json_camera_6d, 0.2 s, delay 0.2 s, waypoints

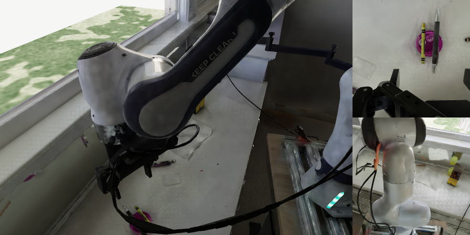R -105 170 578, 8 82 56, -74 42 -52, 88. Camera 645, 0 -78 -63
{"arm": {"position": [-0.105, 0.170, 0.578], "rotation": [0.667, 0.376, -0.643, -0.741, 0.423, -0.521], "gripper": 0.088}}

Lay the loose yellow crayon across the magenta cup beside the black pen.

{"arm": {"position": [-0.106, 0.171, 0.579], "rotation": [0.659, 0.386, -0.646, -0.749, 0.418, -0.515], "gripper": 0.088}}
